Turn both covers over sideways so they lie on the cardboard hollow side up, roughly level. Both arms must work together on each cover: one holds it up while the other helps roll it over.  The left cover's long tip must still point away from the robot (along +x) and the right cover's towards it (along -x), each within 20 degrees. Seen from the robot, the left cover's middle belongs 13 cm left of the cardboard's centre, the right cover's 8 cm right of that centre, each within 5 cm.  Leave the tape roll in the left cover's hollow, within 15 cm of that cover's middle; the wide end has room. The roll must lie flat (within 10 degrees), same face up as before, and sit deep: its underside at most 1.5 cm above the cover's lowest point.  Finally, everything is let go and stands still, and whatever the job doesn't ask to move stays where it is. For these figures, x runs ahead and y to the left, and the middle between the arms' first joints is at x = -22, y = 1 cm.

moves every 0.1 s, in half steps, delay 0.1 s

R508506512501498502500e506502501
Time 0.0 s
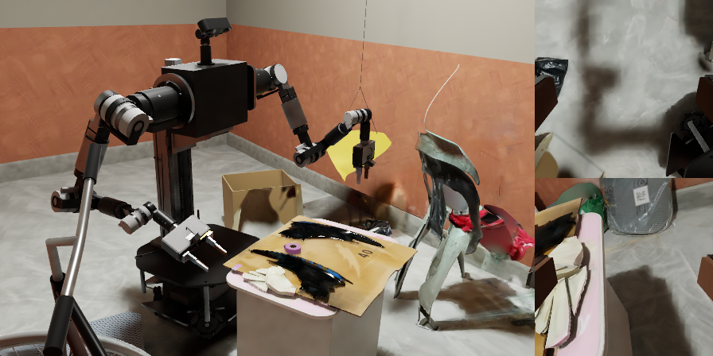C520 R459697602578536449438530427075e330681686 L603698787502600500445501416074e553676830

R531520544503492508500e522510507
R558536581504484517500e542518513
R578540611503478522500e560524518
R587534629502476525500e572526522
R586524635499476524500e580526524
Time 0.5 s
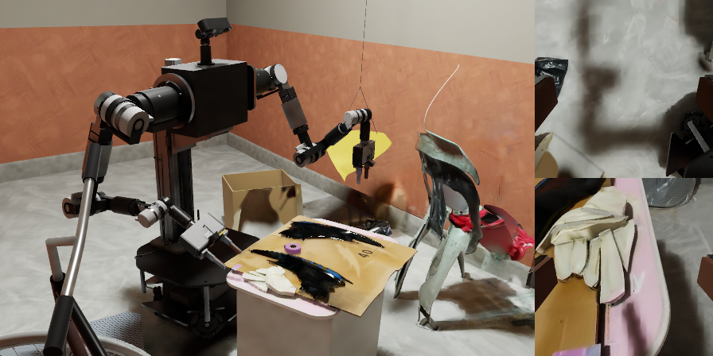C520 R472706623578549461445523420075e339685688 L603698787502600500445501416074e553676830

R579508630495478525500e582522523
R565494617492482524500e584518522
R552480597490484521500e577512519
R541476576489488517500e565508515
R528476553491494511500e548504511
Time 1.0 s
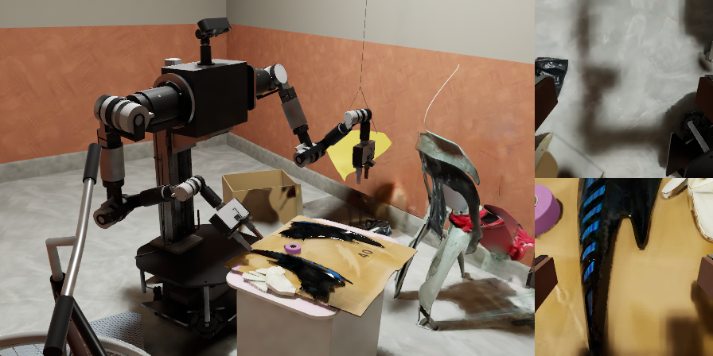C520 R489707654569566470457505410075e360690694 L603698787502600500445501416074e553676830

R514482529494496506500e528502506
R507490510e508500502
hold
hold
hold
